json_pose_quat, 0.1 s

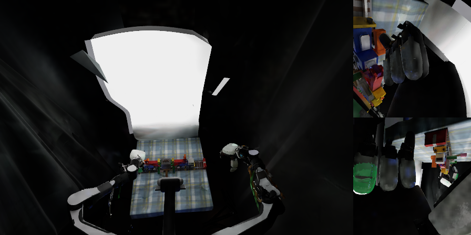R 468 -359 83, -38 57 -73, -91 -37 18, 91, tips 47 137 67, 57 19 76, 27 85 -6, 44 78 -15, 57 75 -29. L 484 218 60, -1 -35 -94, 100 1 -2, 54, tips 36 -113 74, 41 -36 82, 19 -77 4, 34 -75 -9, 48 -74 -22. Camera -47 -45 1183, 64 0 -77, -3 -100 -3
{"right": {"position": [0.468, -0.359, 0.083], "rotation": [0.129, -0.753, 0.546, 0.343], "gripper": 0.091, "thumb": [0.047, 0.137, 0.067], "index": [0.057, 0.019, 0.076], "middle": [0.027, 0.085, -0.006], "ring": [0.044, 0.078, -0.015], "little": [0.057, 0.075, -0.029]}, "left": {"position": [0.484, 0.218, 0.060], "rotation": [0.120, 0.691, 0.702, -0.129], "gripper": 0.054, "thumb": [0.036, -0.113, 0.074], "index": [0.041, -0.036, 0.082], "middle": [0.019, -0.077, 0.004], "ring": [0.034, -0.075, -0.009], "little": [0.048, -0.074, -0.022]}}

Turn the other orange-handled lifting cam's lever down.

{"right": {"position": [0.471, -0.325, 0.109], "rotation": [0.185, -0.760, 0.533, 0.321], "gripper": 0.088}, "left": {"position": [0.483, 0.217, 0.088], "rotation": [0.119, 0.691, 0.701, -0.130], "gripper": 0.060}}
